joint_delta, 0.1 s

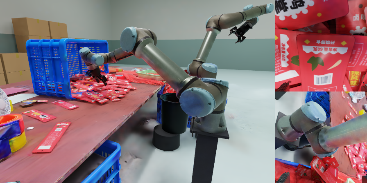R joints -45 -67 50 -19 -90 -61, -178 -669 845, 58 58 -57, 69 1 72, 88. L joints 68 -33 50 -115 -121 85, 800 -14 484, -7 -52 -85, 95 -28 10, 87. Camera 62 1084 790, 35 -90 -28, -93 -36 0

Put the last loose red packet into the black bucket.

R500500500500500500499 L500500501499499501501
